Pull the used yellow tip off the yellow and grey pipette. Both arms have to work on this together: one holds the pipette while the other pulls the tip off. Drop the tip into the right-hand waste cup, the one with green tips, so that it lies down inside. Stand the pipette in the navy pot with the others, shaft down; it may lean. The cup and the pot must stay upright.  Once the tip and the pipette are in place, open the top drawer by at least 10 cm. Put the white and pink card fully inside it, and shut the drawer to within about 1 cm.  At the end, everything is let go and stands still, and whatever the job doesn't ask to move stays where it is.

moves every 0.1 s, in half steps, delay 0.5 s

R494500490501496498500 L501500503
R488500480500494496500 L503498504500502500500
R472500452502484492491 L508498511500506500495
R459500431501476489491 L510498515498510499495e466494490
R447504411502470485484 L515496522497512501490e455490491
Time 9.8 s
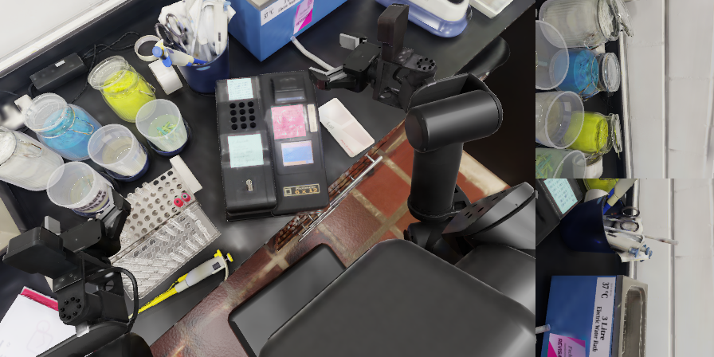C571 R525627368424528559562502578107e588655273 L414629290458528586590498545107e471658189

R439502397503466483488e548482516 L507494520498512503492
R435502390503464483483e544480527 L517494530499518502486
R441502393505466482488 L523492536497520501490
R439500392505466482484 L525490542497524501483
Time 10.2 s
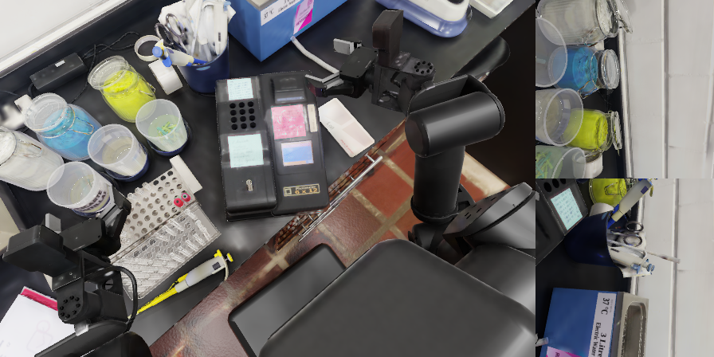C571 R520627360420532551554499584100e591654274 L416629292462529588592497540104e469658189

R437498391504464484489 L527488545497526501488e439478511
R435496392504464484484 L526488544497524501482e437474510
R436496393504464484488 L522488542497524501488
R436494393505464482483 L525490542497524501484
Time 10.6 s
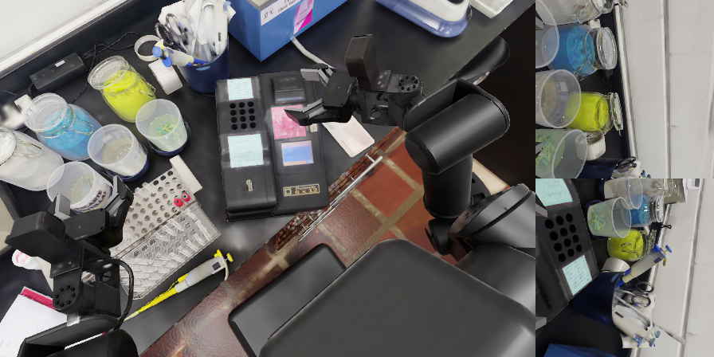C571 R506628335414543529528492596079e597650281 L420628299474530592596499527087e458655190

R441496400505468480488e462404649 L524490539499522502489
R439500388505464475484e440392652 L525492537499520502486
R436502361506456473489e405392644 L523494533497518501490
R447516349507452472491e397410614 L520492530497518501488
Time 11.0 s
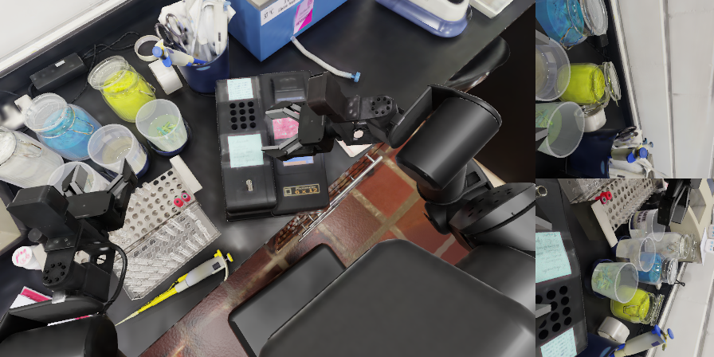C571 R493629312414551507501488599060e594645294 L426626308491532594600499509067e448651193

R460534351508454473500e396430579 L517492528499516502492e467476514
R476550379507462479500e421462538 L512494523500512500492
R490556407503472486500 L513498519498510499495
R497546432501480489500 L512496516497510501494
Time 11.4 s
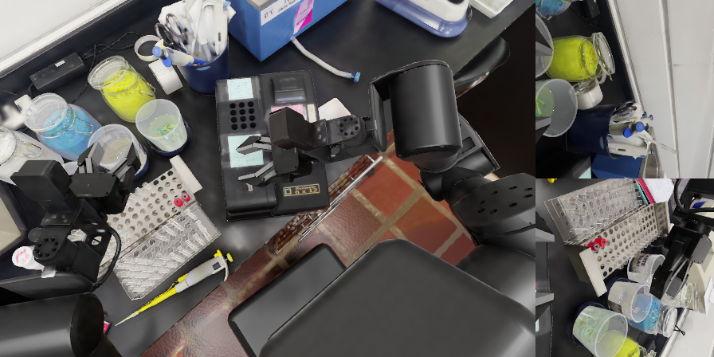C571 R484630299418557495485488598043e587637308 L430625314503533594600500497052e442647197

R500536443500484491500e480490507 L509496512499508502500
R499524465500490496500e495476518 L505498507
R501518482502494497500 L504500505
R502508492
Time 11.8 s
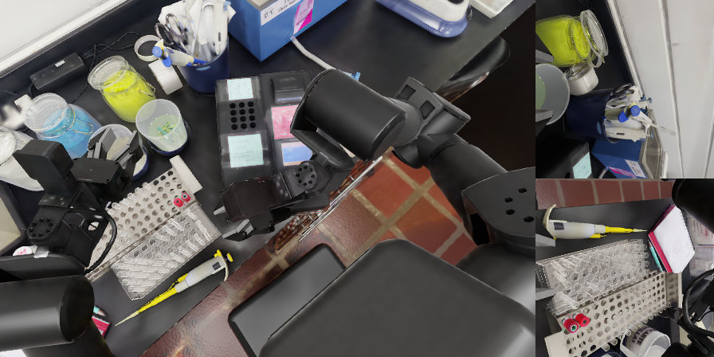C571 R478639274431569477459488590040e573628319 L433623319512534593599500487042e437644200

Re498490508
Re501488507
hold
hold
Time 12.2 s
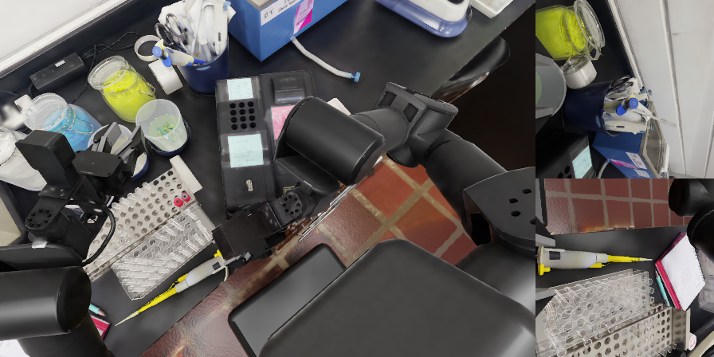C571 R478644266436572472451490586040e570627319 L434623320515535593599500484039e435642201

hold
R493508496
R487514490
R475530475495498497500e485494503
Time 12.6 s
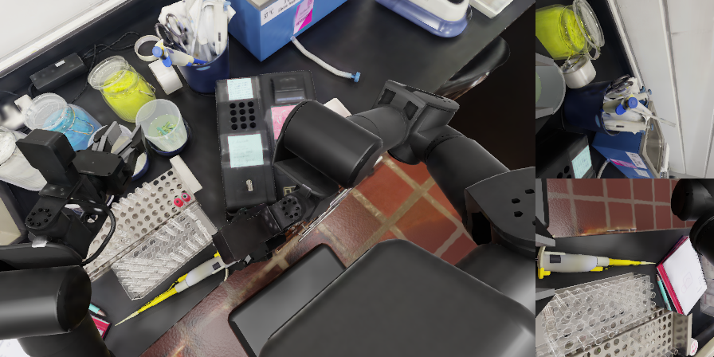C571 R478644265436572471450490586040e570627320 L434623320515535593599500484039e435642201

R465544469493498496500e477492503
R466552474
R469548473497498496500
R474542476
R478540483e487496499
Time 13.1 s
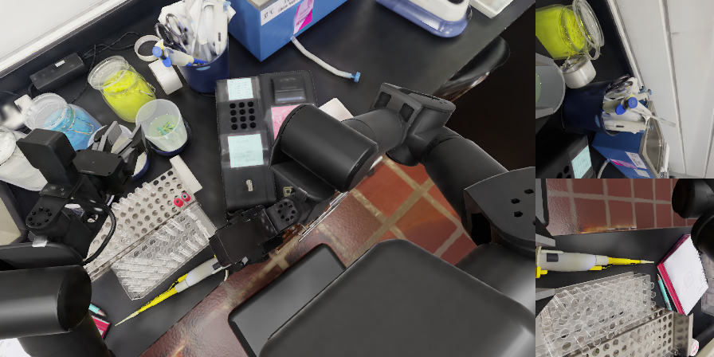C571 R475647263436571471450491586040e568627319 L434623320515535593599500484039e435642201

R481540489e491494504
R483540497
R489530496
R492520493
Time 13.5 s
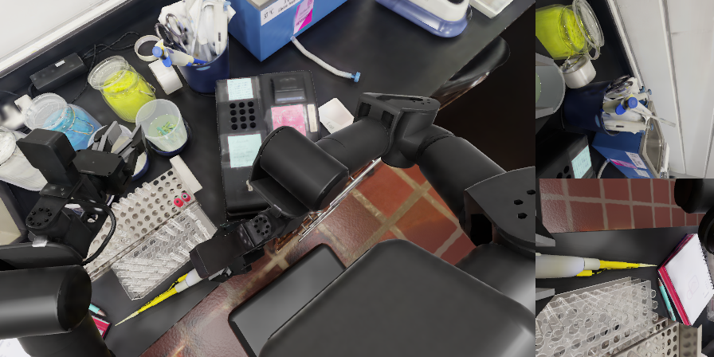C571 R467657258438572469450493586040e564628318 L434623320515535593599500484039e435642201

R496510495
R499504497
hold
hold
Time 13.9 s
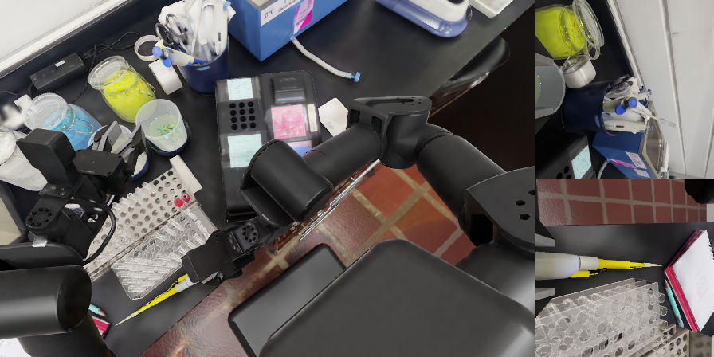C571 R464664258438572469450493586040e563628318 L434623320515535593599500484039e435642201

R499506497
R499510497
R501514498
R503514499
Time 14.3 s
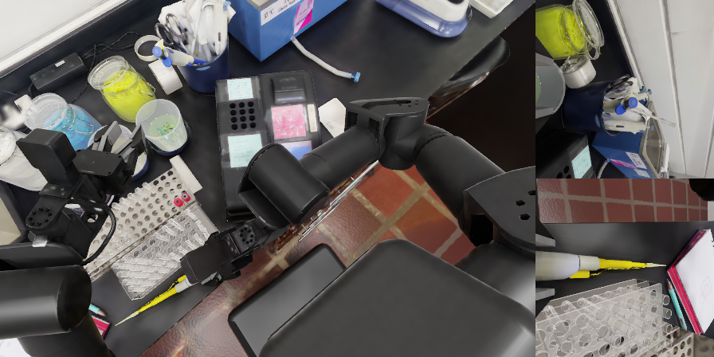C571 R464665258438572469450494586040e563628318 L434623320515535593599500484039e435642201

R503514499
R503514499
R502516501
R502518501
R500500500500500500500
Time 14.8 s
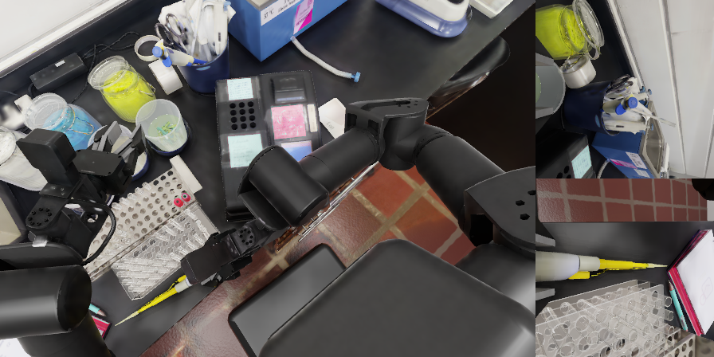C571 R463667257438572469449493586040e563629318 L434623320515535593599500484039e435642201

R500500500
hold
hold
R500502500500500500461
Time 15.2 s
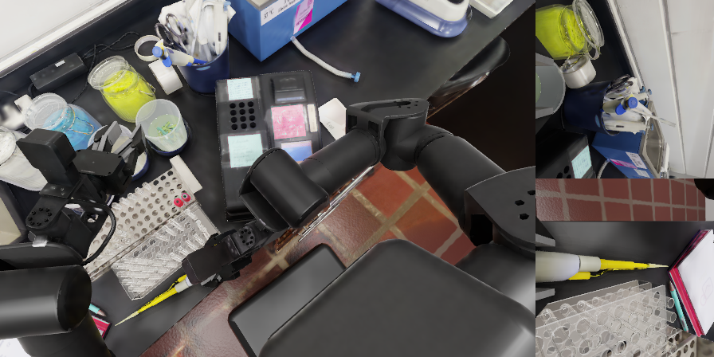C571 R462668257437571468449493586040e563629317 L434623320515535593599500484039e435642201

R500502500500500500461
R501502503500500500472
R501502503500500500472
R502502501500500500472
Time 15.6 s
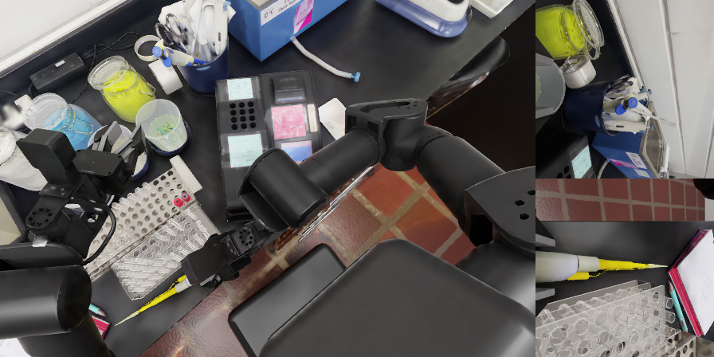C571 R462668257437571468449493586034e563629317 L434623320515535593599500484039e435642201

hold
hold
hold
hold
